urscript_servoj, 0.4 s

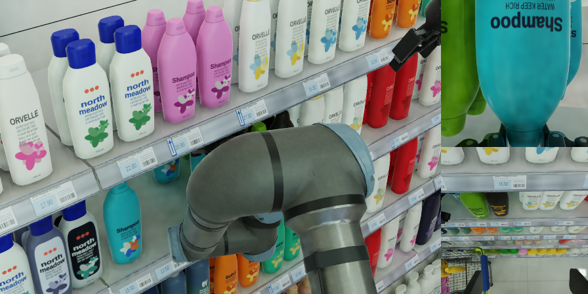R joints -72 -54 -112 -77 82 16, 377 -363 410, 47 0 -88, 0 -100 0, 87. L joints -116 -143 -92 55 102 180, 709 -126 198, 97 -24 0, 24 97 0, 34. Camera -234 593 941, 64 -52 -56, -63 -78 0
servoj([-1.2519, -0.9435, -1.9566, -1.3409, 1.4268, 0.2782]) # right
rq_move(1) # right
servoj([-2.0209, -2.4921, -1.6108, 0.9569, 1.7782, 3.1363]) # left
rq_move(155) # left

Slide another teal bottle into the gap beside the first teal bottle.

servoj([-2.0215, -2.4756, -1.6145, 0.9485, 1.7787, 3.1363]) # left
rq_move(254) # left
